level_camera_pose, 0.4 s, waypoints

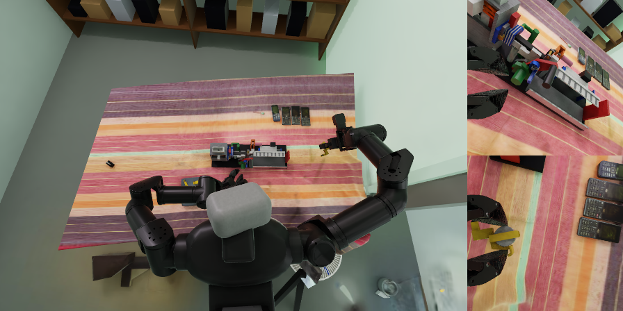R 484 1169 413, -3 98 22, 98 -1 18, 39. L 14 1194 269, 36 67 65, 54 42 -73, 22. Camera 1286, -1 96 30, 100 2 0
R621792353497598522598499518039 L503799317536567565554542427022

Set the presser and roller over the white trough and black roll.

R621752353497598522598499518000
